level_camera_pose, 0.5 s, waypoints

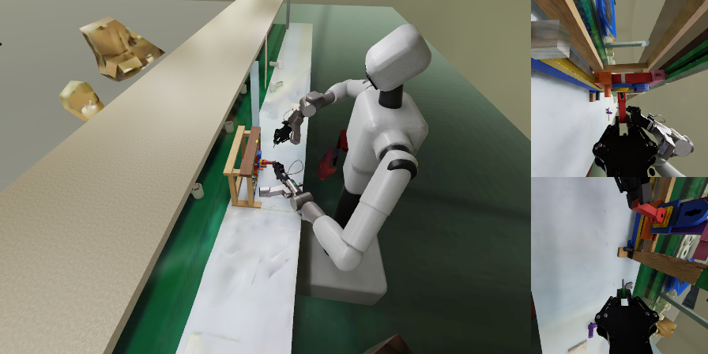R 61 788 1050, -53 84 5, -85 -53 -5, 13. L 46 795 875, -42 -1 91, 3 -100 0, 15. Camera 906, 0 71 70, 100 0 0
R515697512447584505415447495013 L512699469458499591503400500015

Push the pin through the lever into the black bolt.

R511690495439579509433455441000 L512699469458499591503400500000
